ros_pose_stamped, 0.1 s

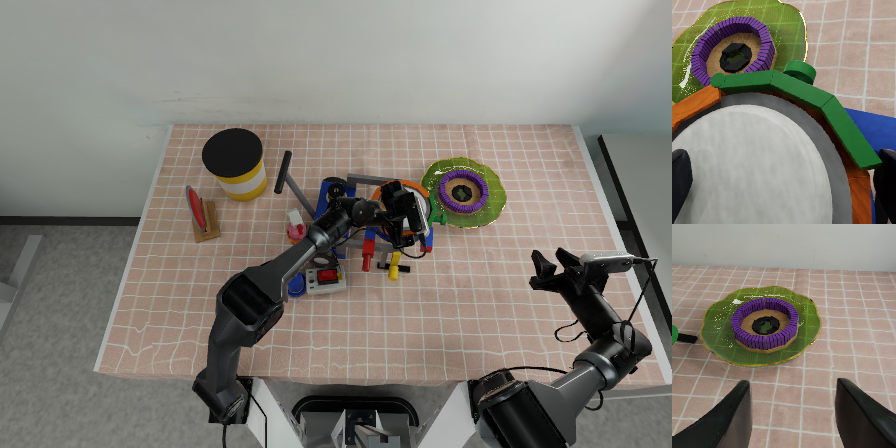R 266 -396 225, 90 10 -42, 11 -99 0, 45. L 388 -123 174, 31 -67 -68, -95 -19 -25, 101. Camera -42 36 947, 47 2 -88, 1 -100 -2
right_pose: {position: {x: 0.2656, y: -0.3964, z: 0.2253}, orientation: {x: -0.842, y: -0.044, z: -0.536, w: 0.029}}
right_gripper: {position: 0.0446}
left_pose: {position: {x: 0.3880, y: -0.1230, z: 0.1742}, orientation: {x: 0.674, y: -0.619, z: 0.372, w: 0.154}}
left_gripper: {position: 0.1013}

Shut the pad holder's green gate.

right_pose: {position: {x: 0.2656, y: -0.3963, z: 0.2255}, orientation: {x: -0.842, y: -0.044, z: -0.536, w: 0.028}}
right_gripper: {position: 0.0461}
left_pose: {position: {x: 0.3888, y: -0.1231, z: 0.1761}, orientation: {x: 0.674, y: -0.618, z: 0.374, w: 0.154}}
